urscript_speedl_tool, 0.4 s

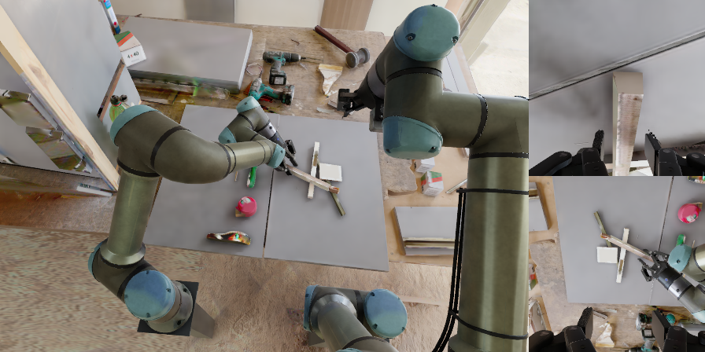R 233 538 491, 3 92 39, -100 0 7, 61. L 133 1028 646, 58 73 -36, 53 0 85, 43. Camera 1151, 2 86 51, 100 -2 0

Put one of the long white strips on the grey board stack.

speedl(in_tool([0.000, 0.000, 0.000, 0.00, 0.00, 0.00]), a=5) # right
rq_move(76) # right
speedl(in_tool([-0.001, 0.000, 0.020, 0.00, 0.01, -0.01]), a=5) # left
rq_move(247) # left
